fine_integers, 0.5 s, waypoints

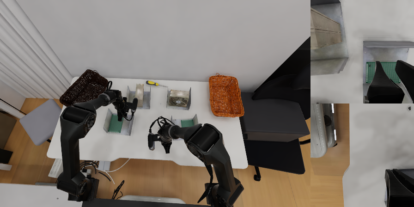R 237 -71 86, 2 -6 -100, 99 11 1, 5. L 391 172 110, 0 -12 -99, -100 7 -1, 29. Camera 0 -25 1021, 46 2 -89, 5 -100 0
23667,-7134,8624,20630,23009,-478,456,39099,17171,11044,20864,-22397,1369,2950

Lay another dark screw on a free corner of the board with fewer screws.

26214,-14495,11887,19730,22216,-2133,0,35849,10233,10865,21259,-22866,495,3016
